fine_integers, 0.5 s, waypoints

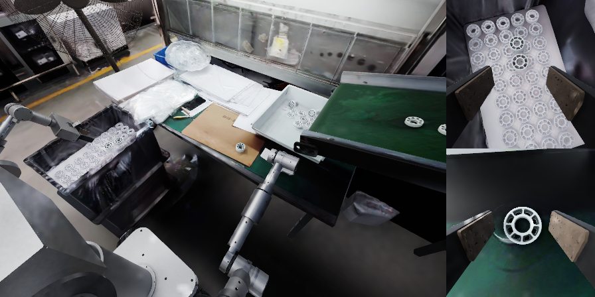R 759 -311 25, 57 -6 -82, -9 -100 1, 66. L 280 585 67, 49 -9 -87, -17 -99 0, 63. Camera 150 -406 814, 51 38 -77, 60 -80 0
75921,-31081,2467,29588,-1247,9385,6622,28006,58470,6657,29827,-2520,7903,6336

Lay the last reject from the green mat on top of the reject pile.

76444,-31119,1940,29588,-1240,9398,3154,28108,58386,6896,29825,-2506,7926,6424
